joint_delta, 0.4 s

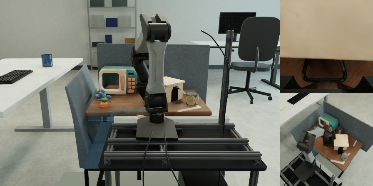R joints 14 89 53 -43 26 60, 277 29 28, 27 -38 -88, -75 -65 5, 47. Camera -918 75 402, 96 -1 -28, -1 -100 0

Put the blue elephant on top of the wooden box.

R638461524492516456507
